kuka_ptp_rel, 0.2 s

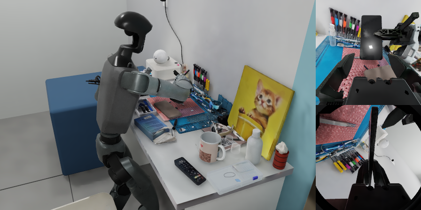R joints -86 -15 72 27 -69 -12 3, 325 178 134, 31 88 -36, -60 47 65, 7. L joints 9 9 36 -29 -33 31 -44, 249 211 100, 93 -35 -8, -30 -89 35, 81. Camera -248 -1051 739, 30 82 -49, 94 -35 0

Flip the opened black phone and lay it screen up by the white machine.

R: GRIP(0.0)
L: PTP_REL {A1 -1.95, A2 -0.03, A3 -1.24, A4 1.21, A5 0.81, A6 0.14, A7 1.10}
L: GRIP(81.8)
